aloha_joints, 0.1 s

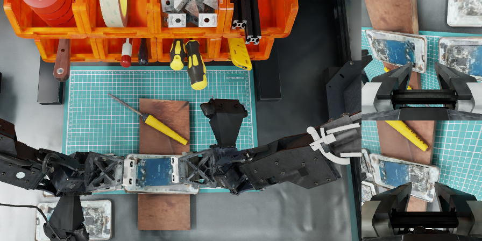R joints 24 13 24 -19 35 125, -137 -59 64, 5 36 -93, 4 -93 -36, 38. L joints -26 6 36 23 26 47, -144 100 60, -4 -43 -90, 4 90 -43, 38. Camera -151 -9 689, 18 -4 -98, -2 -100 3
[-0.462, 0.113, 0.624, 0.398, 0.451, 0.828, 0.67, 0.411, 0.228, 0.415, -0.324, 0.618, 2.189, 0.67]

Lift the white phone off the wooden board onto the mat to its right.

[-0.469, 0.122, 0.610, 0.431, 0.464, 0.790, 0.69, 0.430, 0.201, 0.469, -0.350, 0.573, 2.273, 0.70]
